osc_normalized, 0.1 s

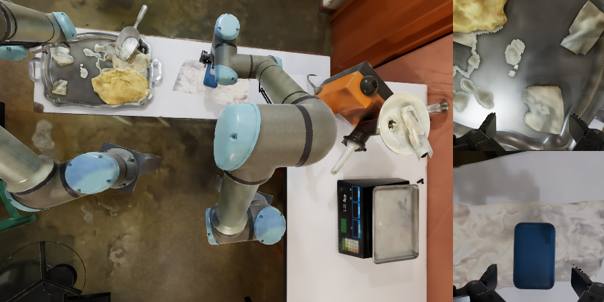R 543 59 134, 0 1 -100, -10 99 1, 88. L 384 709 80, 4 -5 -100, -67 74 -6, 88. Camera 137 41 1051, 7 -16 -98, 32 -93 18

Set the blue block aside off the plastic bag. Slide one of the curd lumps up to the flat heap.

[-0.002, 0.002, -0.032, 0.000, 0.000, 0.000, -1.00, -0.004, 0.002, -0.030, 0.000, 0.000, 0.000, -1.00]
